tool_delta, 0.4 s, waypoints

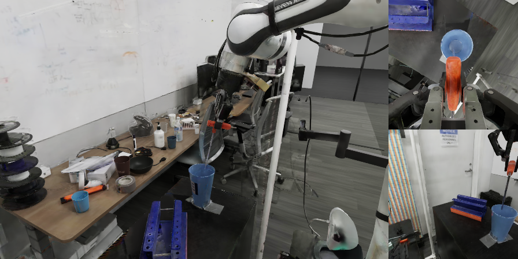R 74 277 732, -22 97 -3, -6 1 100, 19. Camera 581, 0 37 93, 100 0 0

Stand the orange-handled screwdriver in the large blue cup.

R464504611499517500481
